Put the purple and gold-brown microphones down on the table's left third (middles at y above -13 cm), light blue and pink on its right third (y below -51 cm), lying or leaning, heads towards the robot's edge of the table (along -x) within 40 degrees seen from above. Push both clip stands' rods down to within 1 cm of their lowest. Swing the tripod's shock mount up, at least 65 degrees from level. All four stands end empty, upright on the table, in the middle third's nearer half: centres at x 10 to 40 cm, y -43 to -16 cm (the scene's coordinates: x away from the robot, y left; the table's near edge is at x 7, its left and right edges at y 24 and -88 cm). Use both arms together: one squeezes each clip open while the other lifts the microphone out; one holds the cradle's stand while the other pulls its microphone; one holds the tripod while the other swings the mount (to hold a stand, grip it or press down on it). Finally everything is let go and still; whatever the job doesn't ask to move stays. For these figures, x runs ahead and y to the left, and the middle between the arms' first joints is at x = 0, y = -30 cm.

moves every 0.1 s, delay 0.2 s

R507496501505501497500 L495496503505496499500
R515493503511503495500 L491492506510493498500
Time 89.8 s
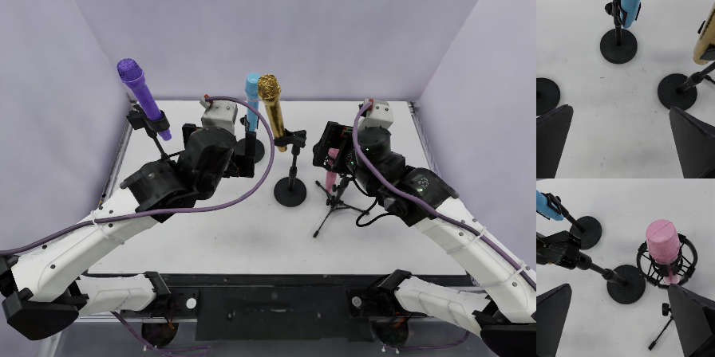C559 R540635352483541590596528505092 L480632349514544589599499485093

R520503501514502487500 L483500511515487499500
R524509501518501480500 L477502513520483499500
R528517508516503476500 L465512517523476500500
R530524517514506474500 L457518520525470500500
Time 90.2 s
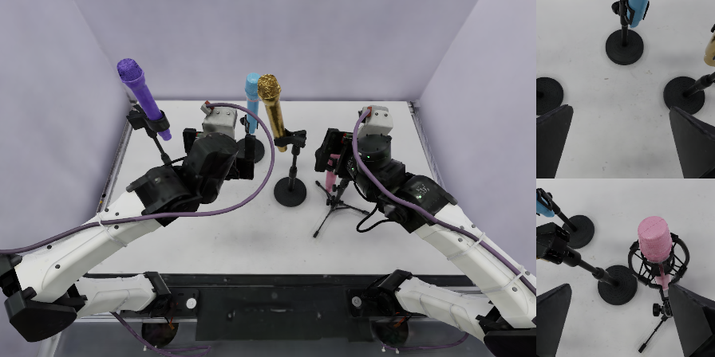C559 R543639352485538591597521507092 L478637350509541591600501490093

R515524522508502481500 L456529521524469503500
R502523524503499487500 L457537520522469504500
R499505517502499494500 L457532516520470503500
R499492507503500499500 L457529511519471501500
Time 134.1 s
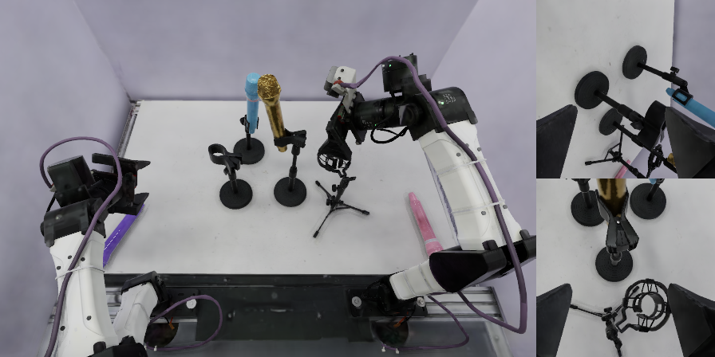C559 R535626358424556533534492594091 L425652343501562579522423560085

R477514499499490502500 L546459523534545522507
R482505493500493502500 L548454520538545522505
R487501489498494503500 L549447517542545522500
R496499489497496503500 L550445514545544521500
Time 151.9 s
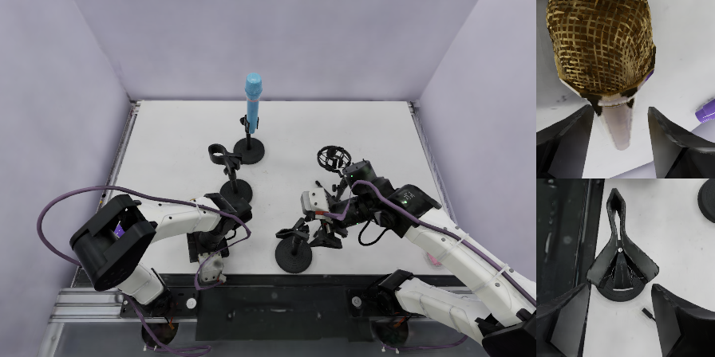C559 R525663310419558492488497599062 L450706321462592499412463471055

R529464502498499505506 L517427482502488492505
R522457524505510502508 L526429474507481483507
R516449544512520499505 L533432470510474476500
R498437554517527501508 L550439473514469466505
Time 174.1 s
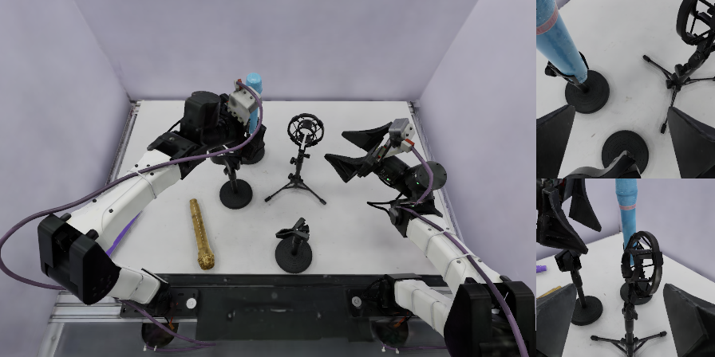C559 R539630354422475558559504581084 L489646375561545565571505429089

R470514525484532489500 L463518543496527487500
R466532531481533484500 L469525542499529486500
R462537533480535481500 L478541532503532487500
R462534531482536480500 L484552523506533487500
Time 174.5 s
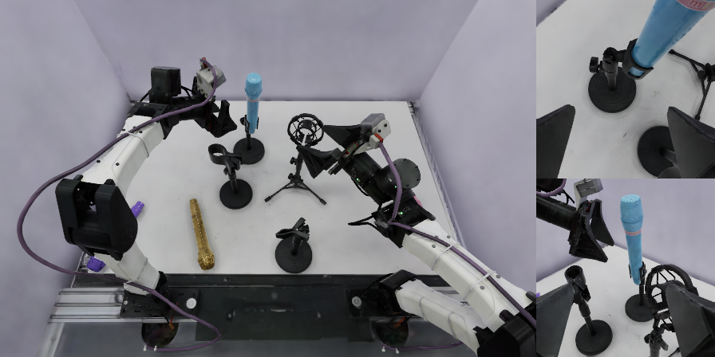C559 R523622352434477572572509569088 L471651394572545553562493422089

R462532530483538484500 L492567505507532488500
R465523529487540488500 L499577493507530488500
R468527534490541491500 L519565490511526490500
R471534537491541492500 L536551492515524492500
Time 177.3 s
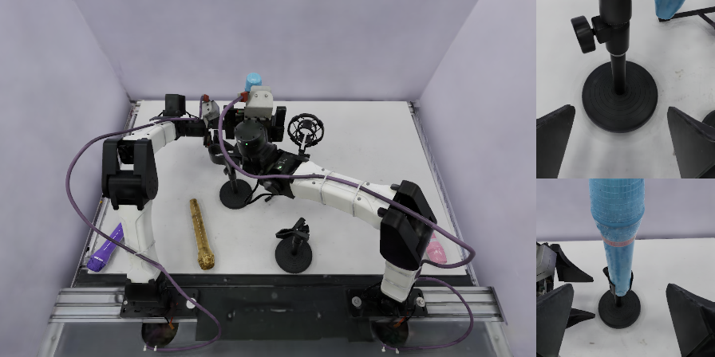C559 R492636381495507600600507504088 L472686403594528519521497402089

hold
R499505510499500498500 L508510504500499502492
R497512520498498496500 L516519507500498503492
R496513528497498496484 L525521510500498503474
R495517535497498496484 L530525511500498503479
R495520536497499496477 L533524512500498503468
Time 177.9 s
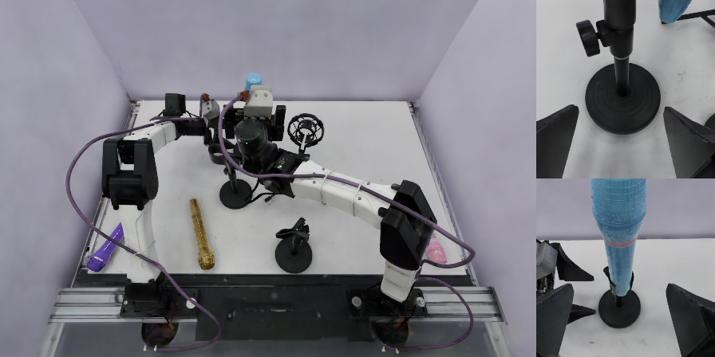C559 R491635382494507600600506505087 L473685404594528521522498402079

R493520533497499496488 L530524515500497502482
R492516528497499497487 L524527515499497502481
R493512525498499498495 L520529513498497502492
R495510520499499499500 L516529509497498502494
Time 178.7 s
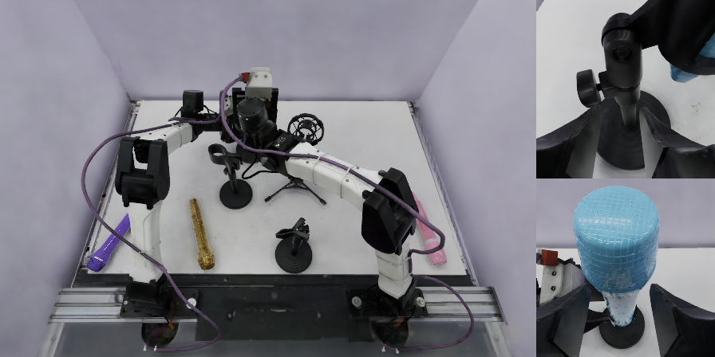C559 R491636396494509599600506506058 L485685409594526522522503403038

R496500501502501502460 L500523495495500502462
R500490500502502501460 L500523495495500502475
R504479497501502500467 L500523497495499502487
R505468495501502500467 L500523496495500502487
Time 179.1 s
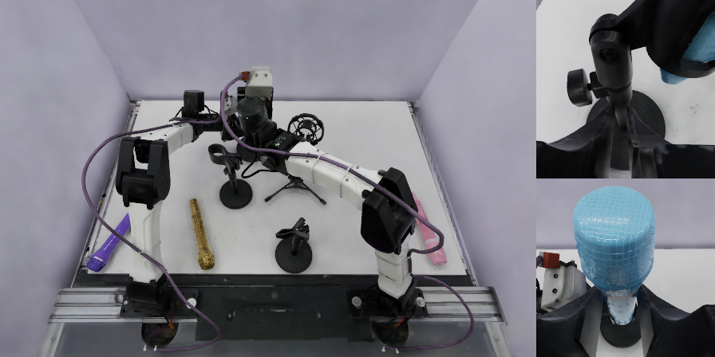C559 R491636396494509599600506505033 L486685408594526521522502402014

R506458493501502500467 L500523497495500502487
R504456494501502500490 L500523498496499502490
R502460495501502500490 L499523498496499502490
R501464496500502499490 L499523498496499502490
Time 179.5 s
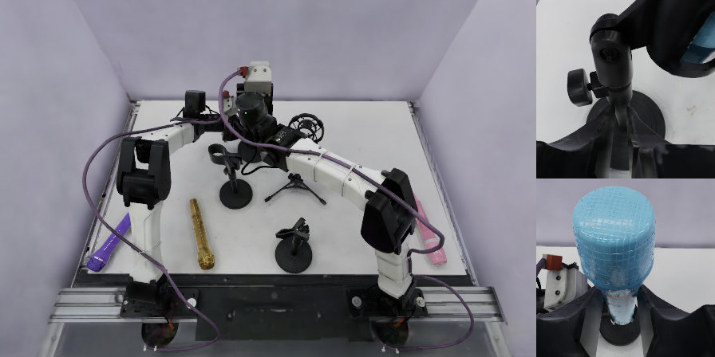C559 R492633395494511599600503505033 L487685407594526520520502402014

R499470497499502498490 L499522498496499502490
R499471498499502498490 L499522498496499502490
R498478499498502497490 L499521498496499502490
R496492501498502496490 L499521498496499502490
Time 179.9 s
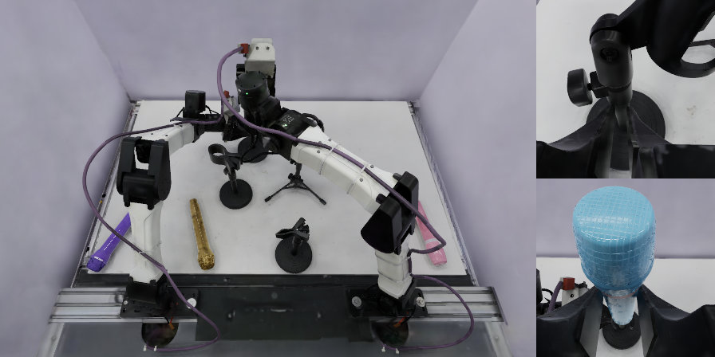C559 R493617394494509599600506506033 L487685407594526520520502402014

R496501502498502496490 L498521498495498502490
R496503502499502498490 L497520498495498502490
R497499502501502501490 L497520498495498503490
R496498502502502502490 L497520497494497503490
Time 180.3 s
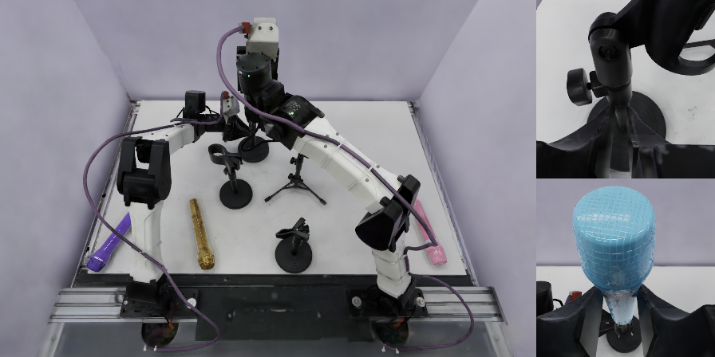C559 R494608393494508599600506506033 L487685408595525519519503402014

R496501502 L497520497494497503490
R496501503 L497520497494497503490
R496501503 L497520497494497503490
R496501502 L497520497494497503490
R496501503 L496520498494497503490
R495501502 L496520497494497503490
R495502502 L497520497494497503490
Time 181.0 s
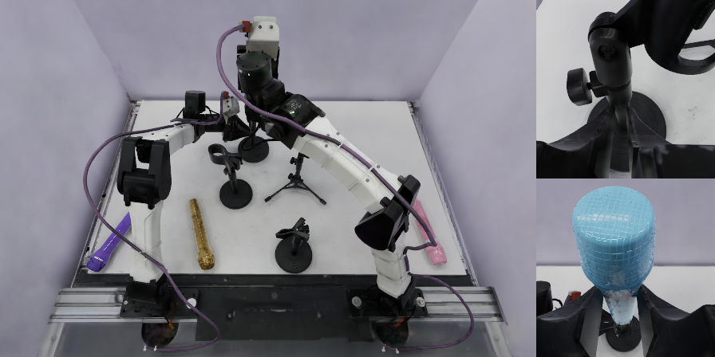C559 R494608393494508600600506505033 L487685408595524519519503402014

R495504502 L497520497494497503490
R497504503 L497520497494497503490
R499502502 L497520497494497503490
L497520497494497503490
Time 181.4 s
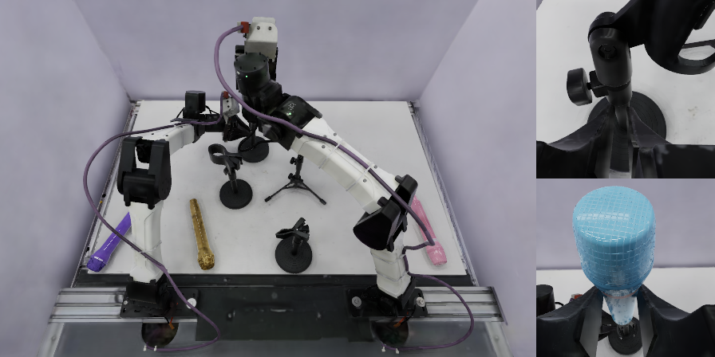C559 R493608393496507600600508504033 L487685408595524519519503402014

R501498500 L496520497494497503490
R501498500 L496520497494497503490
R501498500 L497520497494497503490
R501498500 L497520497494497503490
R501498500 L497520497494497503490
R501498500 L496520497494497503490
L496520497494497503490
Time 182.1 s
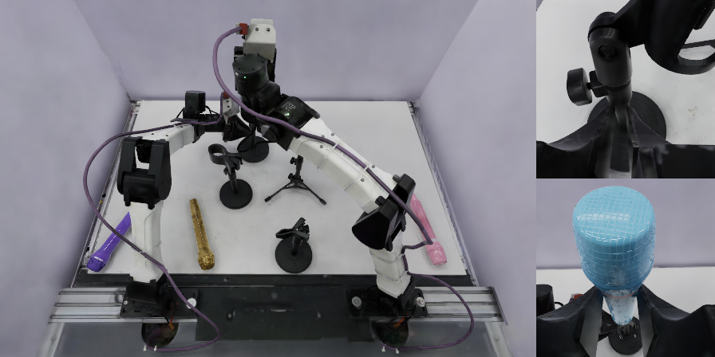C559 R493608394496507600600507504033 L487685408595524519519503402014

L497520497494497503490
R500500500 L500500500500500500490
hold
hold
hold
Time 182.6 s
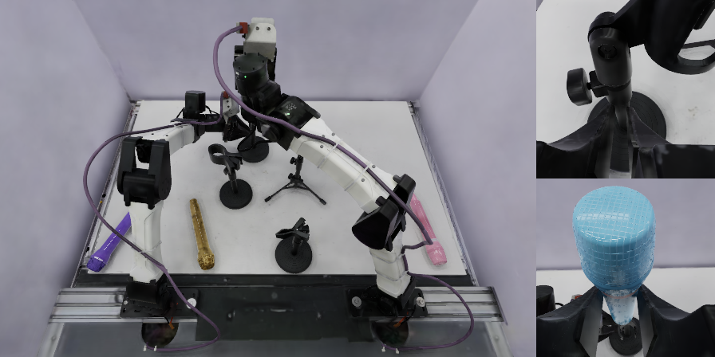C559 R493608394496506600600508504033 L487685408595524519519503402014

R500502500
R500502500
R500502500 L500501501500499500523
R500502500 L500501501500499500523
R500502500 L500501500500500500521
R500502500 L501492500
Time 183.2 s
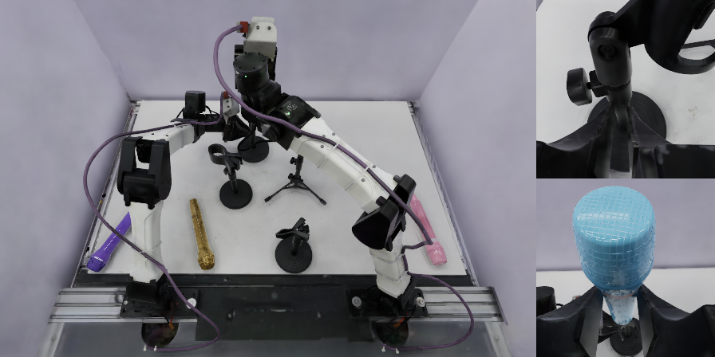C559 R493607394496506600600508504033 L487686408595525520520503402024

L501481501504502498500
L502479501504502498500
L502479501504502498500
L508489503502500500500
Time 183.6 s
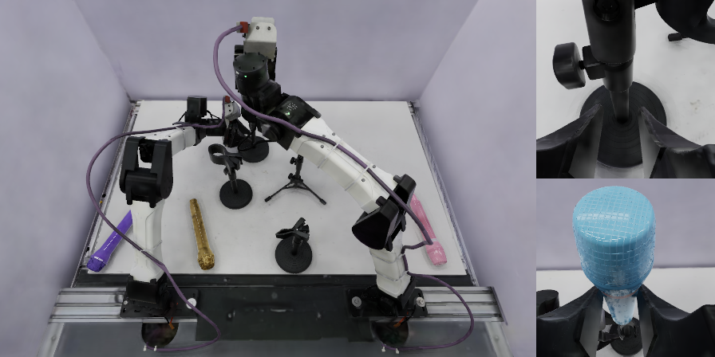C559 R493608393496506600600508504033 L487690408594527520521500402035

L513498506499498502500
L514504506497498502500
L515511505495497503500
L513518502493497503500
L509525501492496504500
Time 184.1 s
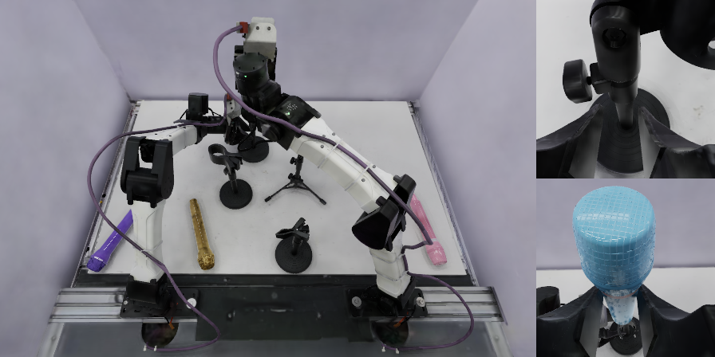C559 R493608393496507600600508504033 L489688409594527521521502402035

L503518501494498502500
L498508500498499500500
L496504501
L497504501
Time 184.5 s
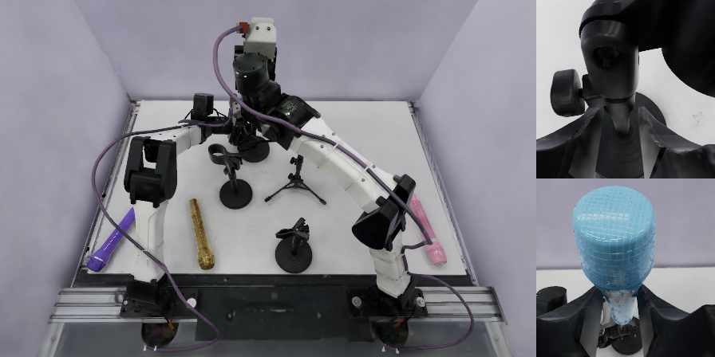C559 R493608394496507600600507504033 L491690409593529521522499402035

L499504500499500500464
L499504500499500500464
L499504500499500500476
L499504500499500500485
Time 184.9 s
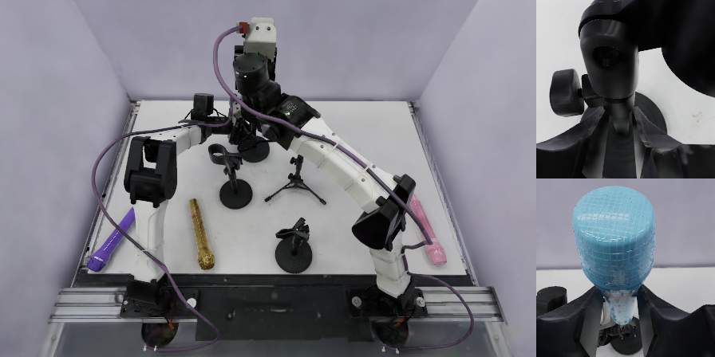C559 R493608394496507600600507504033 L491690409593529521522499402020

L499504500499500500485
L499504500499500500485
L499504500
L499504500
L499504500
L499504500
L499504500
L499504500
L499504500
L499503500
L500503500
L500503500
L500503500
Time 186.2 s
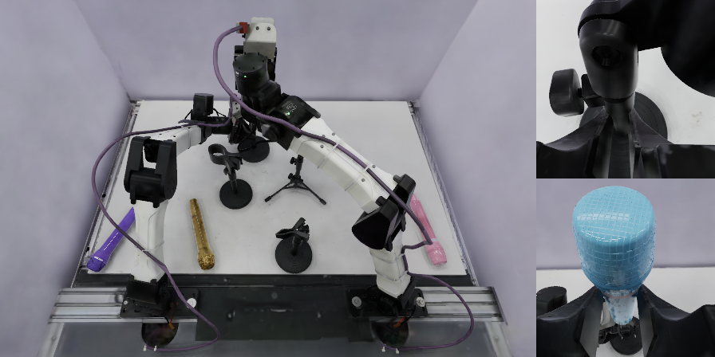C559 R493608394496507600600507504033 L491690409593529521522499402016

L500503500
L500503500
R497506488496495498490 L500503500
R493513476491489496490 L500503500
R496527458485483490490 L499489498
R501534442480479486490 L499474496497499500490
R513537428477475479490 L500456494
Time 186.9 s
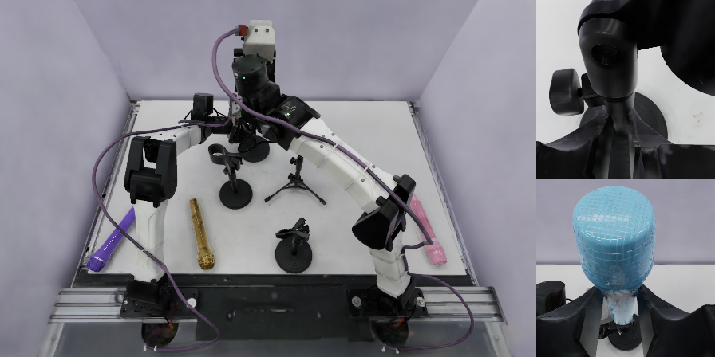C559 R492612392493511599600504507033 L491690409594529520521499402016

R522538423476473474490 L500439493
R532546426476472470490 L501424484
R537555429476472466490 L503410476503499498490
R548561439476475463490 L504386474513499495490
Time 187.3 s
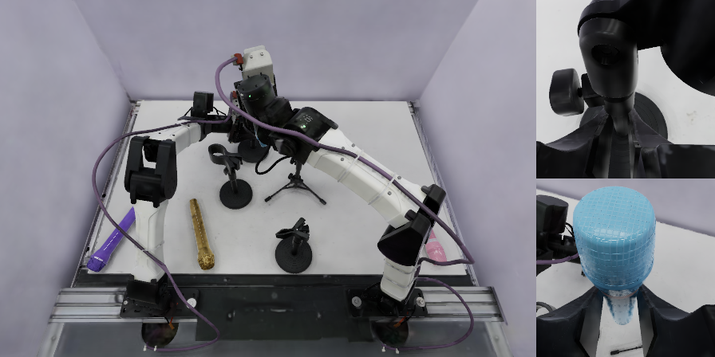C559 R494623375476535591595489529033 L490689408593532519522493403016

R557562448476477462490 L507364476525501492490
R564560454477478461490 L506354476531501490490
R568558457478479460490 L505354472533501489490
R573554463479480460490 L504364464530501489490
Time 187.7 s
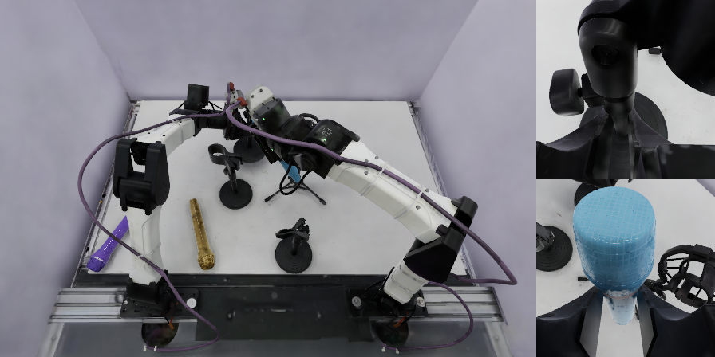C559 R506640358474563573579470554033 L489675402592534522527490404016

R573551466480479459490 L503374459527501489490
R579546474482480456490 L505380453525502489490
R585541481484481453490 L507383447525502489490
R586543487481479452490 L509387439524503489490
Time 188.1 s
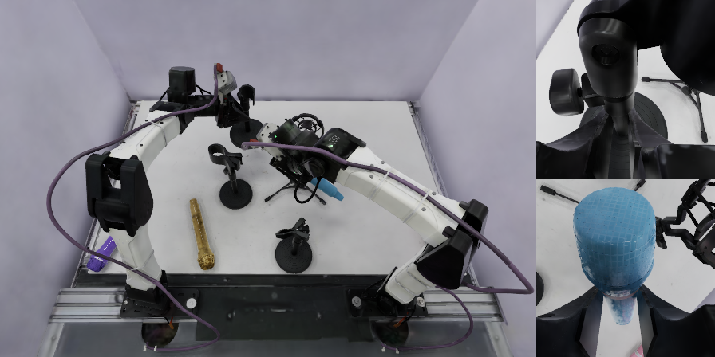C559 R525657350490583555553458573033 L488650395593525528529501404016

R586544492478477451490 L510390433524503489490
R583539495475474453490 L511402426520504489490
R579536496472472454490 L512414422517504489490
R572532494469468458490 L512438416510506491490
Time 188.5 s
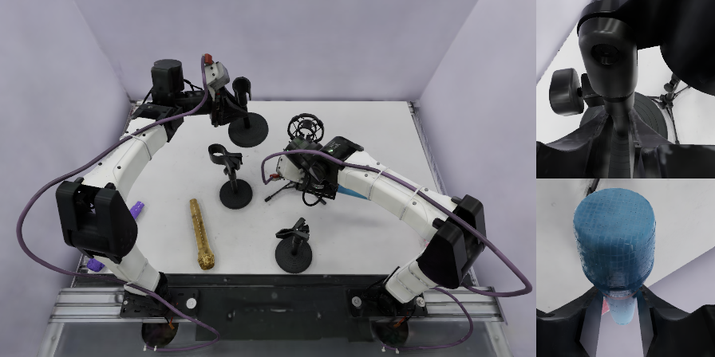C559 R547671347517590539521458588033 L489632381594518529529504404016

R567527491466466460490 L513458413504507493490
R556522486462463466490 L511475414503508495490
R546519482458461470490 L509487417502508497490
R525518472454458479490 L505500423506511498490
